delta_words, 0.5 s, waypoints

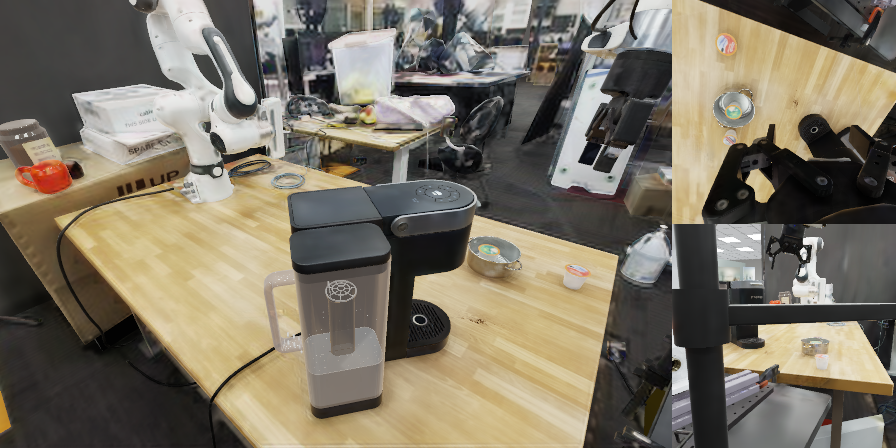R 419 202 514, -22 97 -12, -40 -20 -90, 89. Camera 527, -2 50 87, 100 3 0

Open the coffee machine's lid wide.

R left 92 up 19 near 2 tipaway 11 ccw 31 tipleft 25
